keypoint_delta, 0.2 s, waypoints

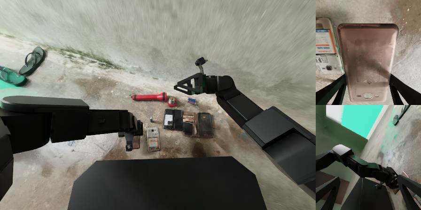R 77 433 331, -100 0 -4, -2 87 50, 95. L -132 696 231, 1 100 3, -100 1 -8, 68. Base. Camera 766, 0 87 49, 100 1 0

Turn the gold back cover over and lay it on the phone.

R500500500501496498500504502 L504506497501499497488503497
